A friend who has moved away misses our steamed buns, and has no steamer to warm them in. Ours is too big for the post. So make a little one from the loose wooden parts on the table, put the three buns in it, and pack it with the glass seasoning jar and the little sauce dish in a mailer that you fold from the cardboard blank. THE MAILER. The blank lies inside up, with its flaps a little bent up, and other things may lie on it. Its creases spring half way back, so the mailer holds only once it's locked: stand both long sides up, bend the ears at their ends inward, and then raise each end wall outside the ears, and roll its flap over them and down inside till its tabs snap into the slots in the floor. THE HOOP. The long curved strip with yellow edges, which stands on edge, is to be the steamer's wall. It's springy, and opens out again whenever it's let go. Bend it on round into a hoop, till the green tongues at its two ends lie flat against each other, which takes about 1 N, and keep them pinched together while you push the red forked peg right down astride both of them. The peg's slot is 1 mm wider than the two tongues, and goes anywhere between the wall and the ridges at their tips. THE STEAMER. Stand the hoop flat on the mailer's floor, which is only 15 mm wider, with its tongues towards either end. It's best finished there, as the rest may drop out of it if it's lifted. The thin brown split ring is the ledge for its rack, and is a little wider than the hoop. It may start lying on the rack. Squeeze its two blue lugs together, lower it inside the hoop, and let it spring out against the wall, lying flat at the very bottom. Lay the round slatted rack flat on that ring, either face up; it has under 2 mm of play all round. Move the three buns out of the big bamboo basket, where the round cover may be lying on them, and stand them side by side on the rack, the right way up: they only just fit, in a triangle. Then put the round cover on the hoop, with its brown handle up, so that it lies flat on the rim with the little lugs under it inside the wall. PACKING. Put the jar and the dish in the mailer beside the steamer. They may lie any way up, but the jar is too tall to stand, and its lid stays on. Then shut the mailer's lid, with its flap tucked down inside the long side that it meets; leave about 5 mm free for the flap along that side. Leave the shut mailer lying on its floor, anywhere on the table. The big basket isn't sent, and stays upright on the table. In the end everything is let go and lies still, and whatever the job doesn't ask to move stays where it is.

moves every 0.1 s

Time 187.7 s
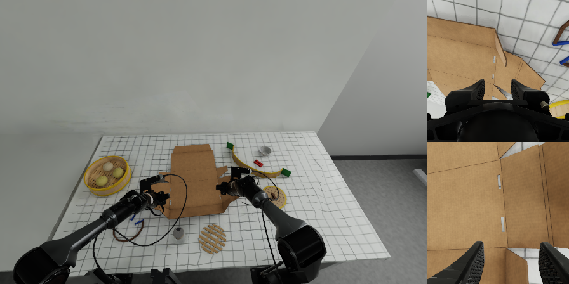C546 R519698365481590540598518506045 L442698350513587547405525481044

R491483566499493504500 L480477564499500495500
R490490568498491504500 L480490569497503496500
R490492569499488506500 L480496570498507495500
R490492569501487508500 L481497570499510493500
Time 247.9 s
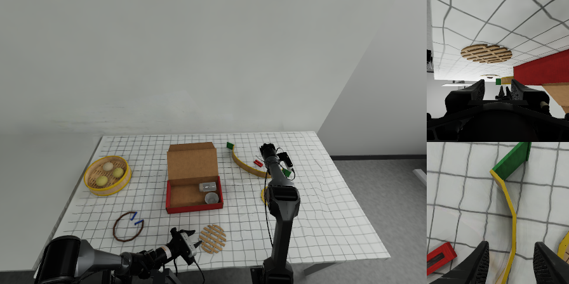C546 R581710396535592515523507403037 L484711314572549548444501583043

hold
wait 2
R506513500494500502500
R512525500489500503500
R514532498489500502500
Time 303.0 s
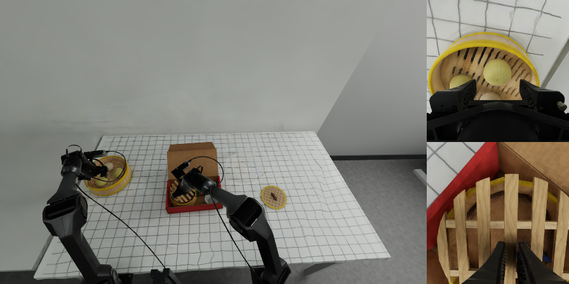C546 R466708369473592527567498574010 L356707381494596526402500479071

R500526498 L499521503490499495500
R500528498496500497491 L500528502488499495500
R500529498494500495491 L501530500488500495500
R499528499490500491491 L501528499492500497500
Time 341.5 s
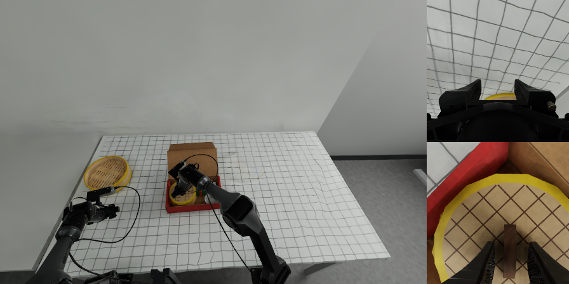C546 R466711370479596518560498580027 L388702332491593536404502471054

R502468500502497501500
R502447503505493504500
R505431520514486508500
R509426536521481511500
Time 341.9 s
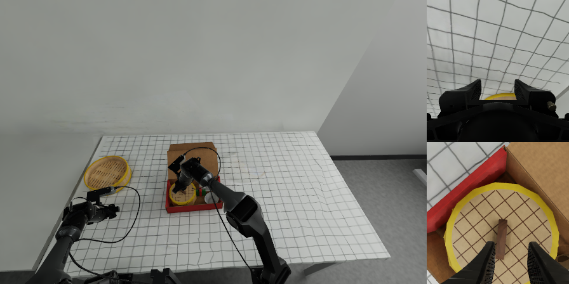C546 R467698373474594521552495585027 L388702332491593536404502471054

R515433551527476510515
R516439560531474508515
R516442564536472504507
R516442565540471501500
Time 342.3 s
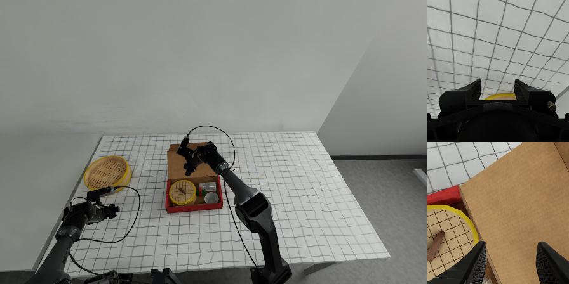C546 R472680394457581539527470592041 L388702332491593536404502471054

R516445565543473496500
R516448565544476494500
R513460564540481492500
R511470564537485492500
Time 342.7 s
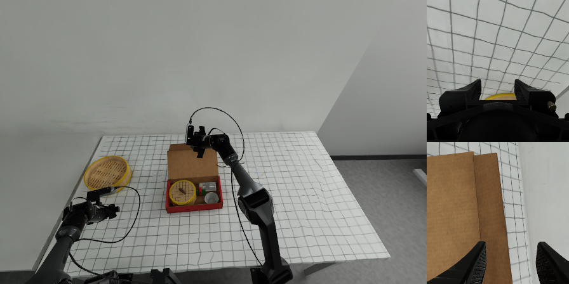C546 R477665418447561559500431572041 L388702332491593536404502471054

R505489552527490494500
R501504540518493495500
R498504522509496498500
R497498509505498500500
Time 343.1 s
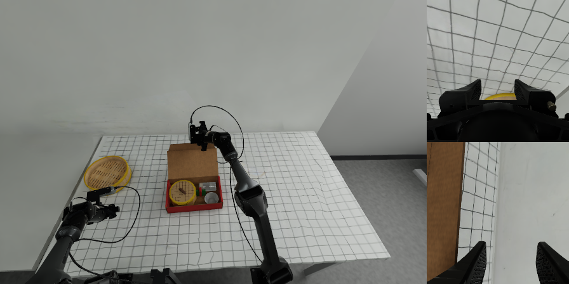C546 R478668431445553565490419558041 L388702332491593536404502471054

R497491502503499501500
R497488499
R497489499
R498491499
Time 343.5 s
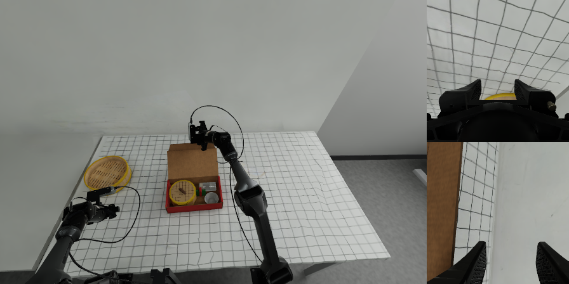C546 R477667431445552565490418557041 L388702332491593536404502471054

R498491499
R498493499
R498497499
R498499499
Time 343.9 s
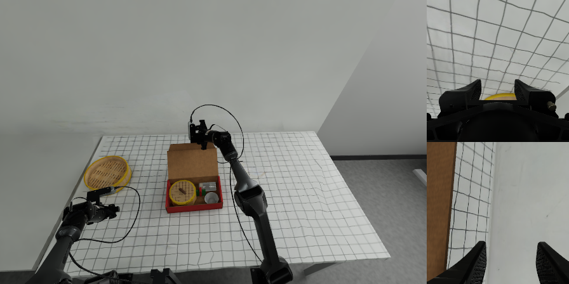C546 R477665431444551566491417556041 L388702332491593536404502471054

hold
hold
hold
hold
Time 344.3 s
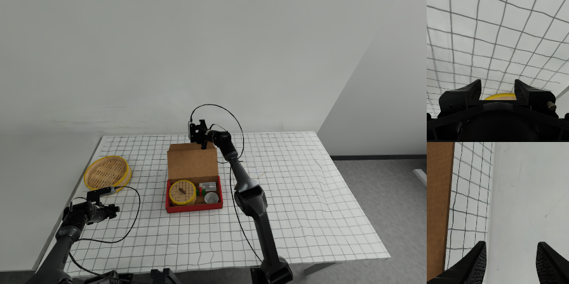C546 R477665431444550566491417556041 L388702332491593536404502471054

R499510496495500500500
R498518494491501500500
R499516495492501500500
R499512497495500500500
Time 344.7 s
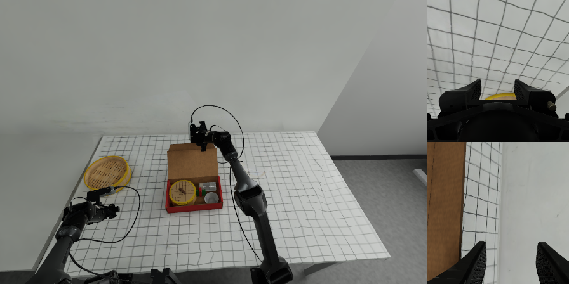C546 R477668430444554563492421561041 L388702332491593536404502471054

R500512493493500499500
R501514488490500498500
R501515482487499498500
R501515478486499498500
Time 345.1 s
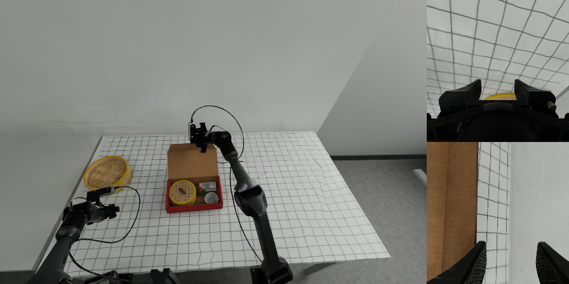C546 R477669427444559559493426567041 L388702332491593536404502471054

R502517475484499497500
R502522473482499496500
R502519467483501492500
R502514462486504488500
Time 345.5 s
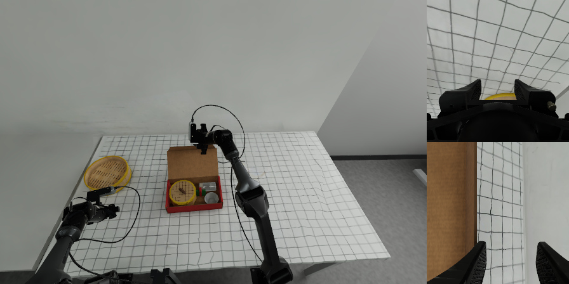C546 R478668420446566553494435575041 L388702332491593536404502471054

R502510458489506485500
R503507457490507484500
R504509456491507485500
R504511456491507485500
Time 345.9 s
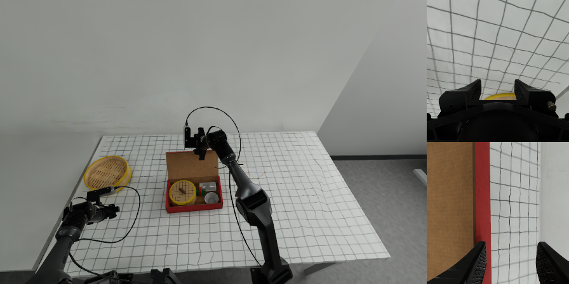C546 R480665407460575552491440580041 L388702332491593536404502471054

R505516456492507485500
R507518458492507484500
R508522458493507484500
R508525458493508484500
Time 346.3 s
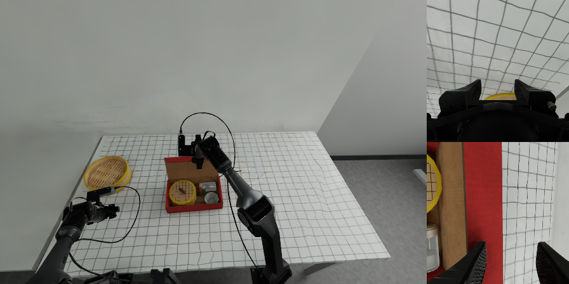C546 R481664393474581553490443582041 L388702332491593536404502471054

R508530459494508484500
R508534461496508484500
R508536468495507485500
R508535475495506487500
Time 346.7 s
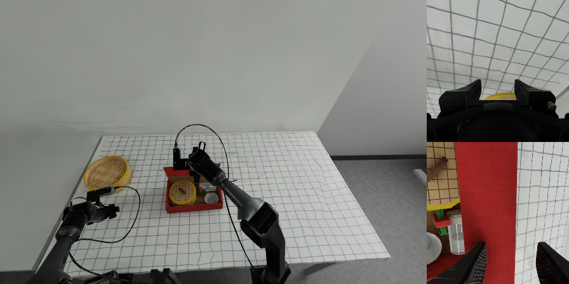C546 R482670380489585552489447584041 L388702332491593536404502471054

R506533484495503491494
R505531490496502494494
R505526494497501495491
R505522497498500496494
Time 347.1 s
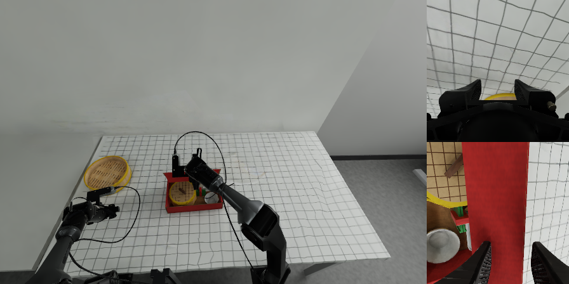C546 R482675375493587549489450586032 L388702332491593536404502471054

R505521496500500496493
R505521494502500496495
R505526488505500497500
R505529484509500497500
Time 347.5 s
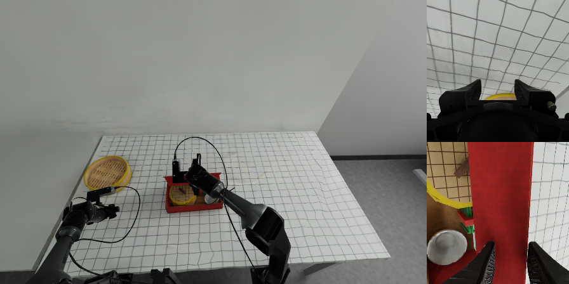C546 R483678371493585552489447584027 L388702332491593536404502471054

R505535481512500497500
R505538482515501498500
R505536486514500498500
R504532490512500498500
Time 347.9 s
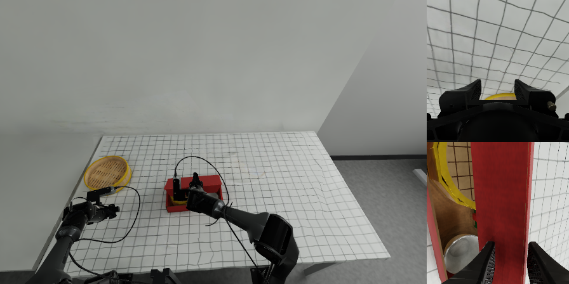C546 R484688363494576564489436576027 L388702332491593536404502471054

R505525494510500499500
R505520496509501499500
R506518497509501499500
R507518498509501498500
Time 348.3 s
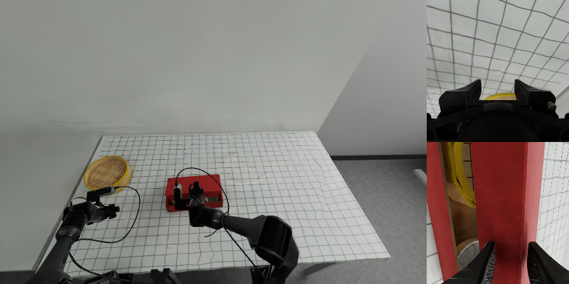C546 R484693361493569572491428569027 L388702332491593536404502471054

R506514499506501498500
R506510501503501497500
R506508502501500497500
R506507502500500497500
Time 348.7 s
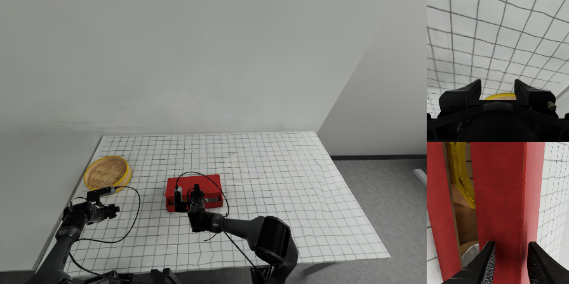C546 R484694360493566574491425566027 L388702332491593536404502471054

R506507502500500497500
R506507502500500497500
R506506502500501497500
R505505502
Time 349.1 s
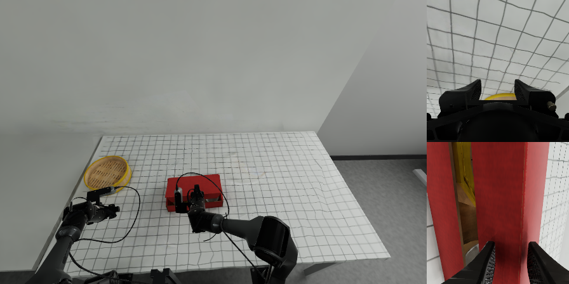C546 R485696360493567574490426566027 L388702332491593536404502471054

R504503502
R504501502
R503499502
R503499501
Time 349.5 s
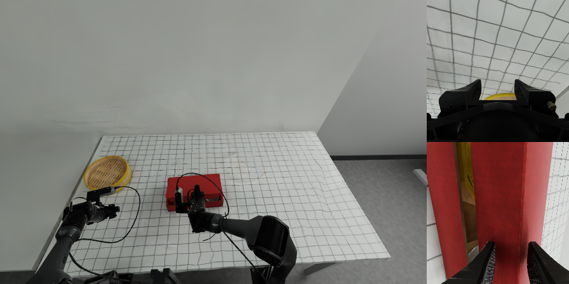C546 R485696360494567574489426566027 L388702332491593536404502471054

R502499501
R502499501
R502499501
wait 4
R499503499503499500500
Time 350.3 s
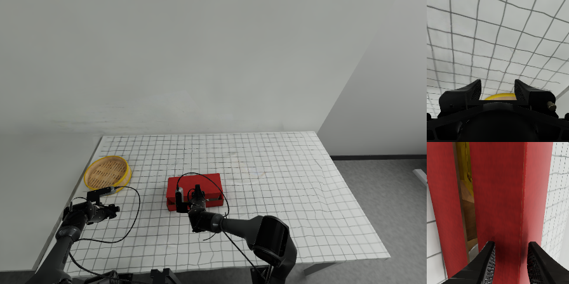C546 R486696361495566575490425566027 L388702332491593536404502471054

R499506498506499500500
R498510497508499501500
R497512495509499501500
R497508496506499501500
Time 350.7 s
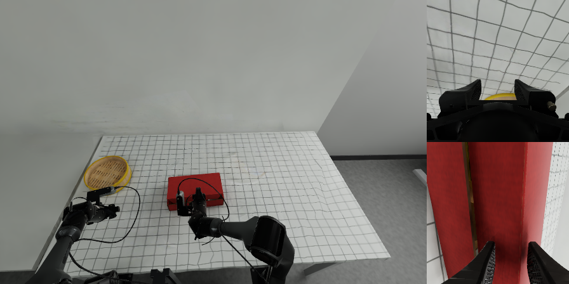C546 R487699361495560580490420559027 L388702332491593536404502471054

R496504497503499501500
R496501497
R496499497
R496499496487498500500
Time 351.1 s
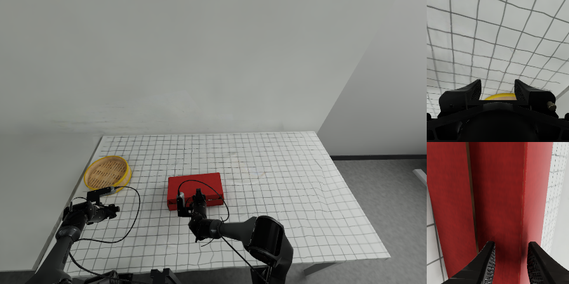C546 R487699361495559580490420559027 L388702332491593536404502471054

R496499495473496499500
R496499494466495499500
R496498492465495501500
R494502489479495502519
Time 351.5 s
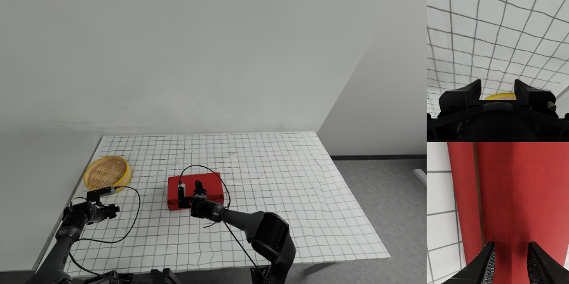C546 R489701361498583556488444582031 L388702332491593536404502471054

R492505486491496502519
R490510487500497503518
R489512488504497503509
R489515490505496504506
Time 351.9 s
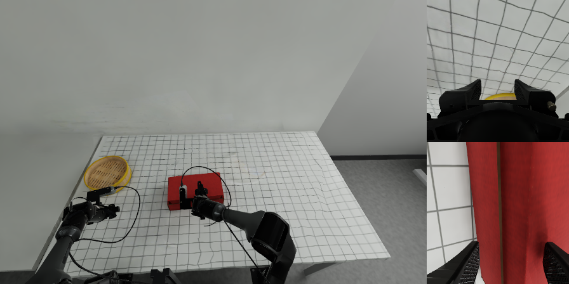C546 R490704358499584554488446584053 L388702332491593536404502471054

R488517491506496504500
R488521492504496503500
R488525493502497503500
R488519493500496503500
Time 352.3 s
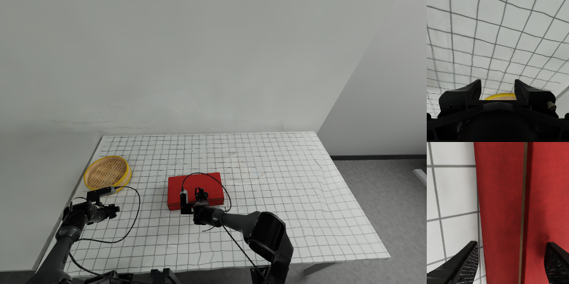C546 R490709358499581559489442580055 L388702332491593536404502471054

R488510493499496503500
R487508492498495502500
R487507492498495502500
R487507492498495502500
R487507492498495502500
R487501490498495502500
R488495488498495502500
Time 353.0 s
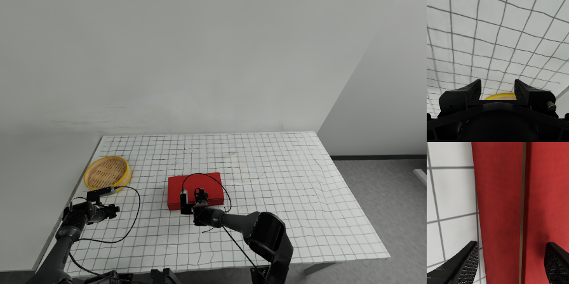C546 R490709358498581559489441580055 L388702332491593536404502471054

R493474482497498507500
R497453476497502513500
R525451480494516521500
R551460486491528524500
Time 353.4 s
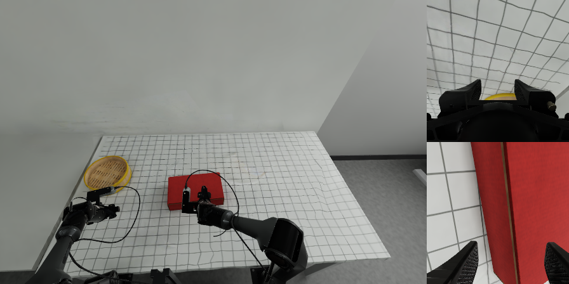C546 R494699352492583555504445583055 L388702332491593536404502471054

R569478493487540526500
R573489497484546527500
R570494498485549528500
R566494499488550528500
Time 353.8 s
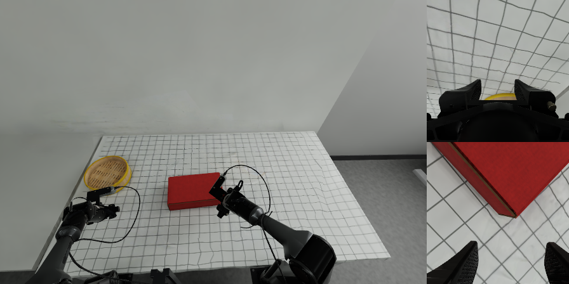C546 R522697350496590543560468573055 L388702332491593536404502471054

R564494500492549527500
R562493501494549526500
R552493501497541521500
R543493501500533516500
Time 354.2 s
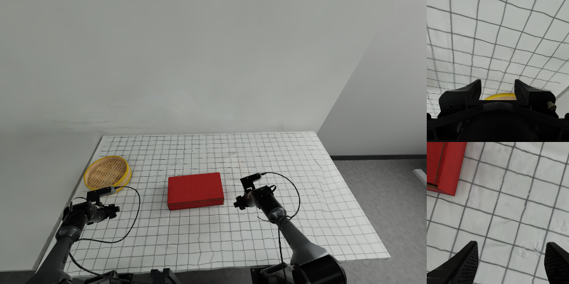C546 R542698349495593537595492531055 L388702332491593536404502471054

R523493501502519510500
R508494502502508505500
R499493502503502503500
R497493502503501502500
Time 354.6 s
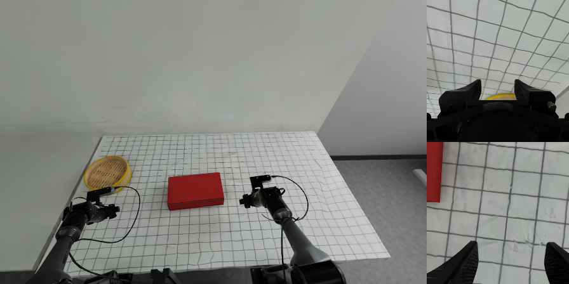C546 R547698348495593536598497519055 L388702332491593536404502471054

R497493503503500502500
R497493503503500501500
R497494502
R498495502
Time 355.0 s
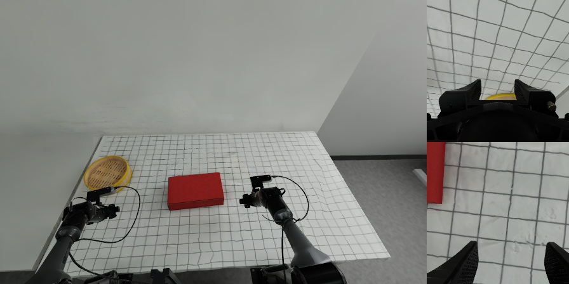C546 R547697348495593537598498519055 L388702332491593536404502471054

R498497502
R499498502
R499498502
R499498502
R499499502
hold
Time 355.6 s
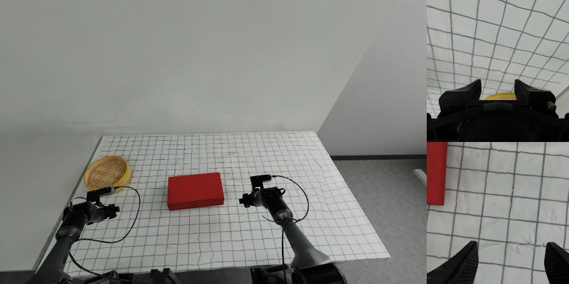C546 R546696349494592538598498519055 L388702332491593536404502471054

hold
hold
hold
hold
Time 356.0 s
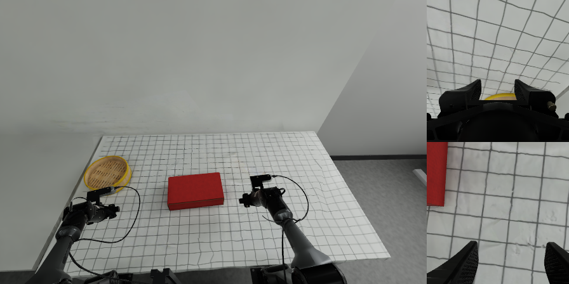C546 R546696349494592539598498519055 L388702332491593536404502471054

hold
hold
hold
hold
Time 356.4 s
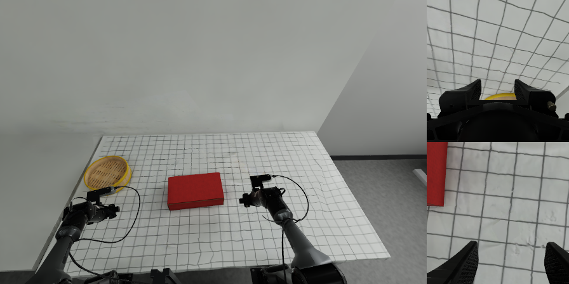C546 R546696349495592539598498519055 L388702332491593536404502471054

hold
hold
hold
hold
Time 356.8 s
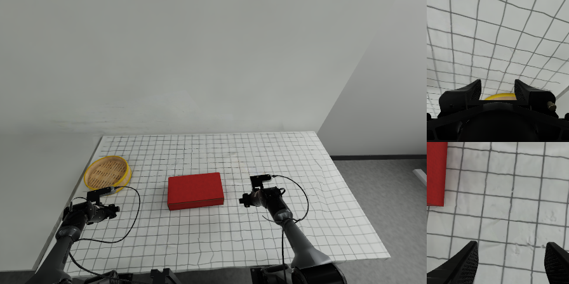C546 R546696349495592539598498519055 L388702332491593536404502471054

done
